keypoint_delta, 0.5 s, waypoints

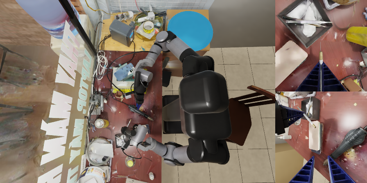R -2 1058 111, -18 70 -70, -20 67 72, 30. L -93 1111 -62, -38 92 3, -84 -36 42, 6. Camera 1220, 0 98 22, 100 0 0

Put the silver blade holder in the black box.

R500500500502497496500503503 L430509436586523443583507467
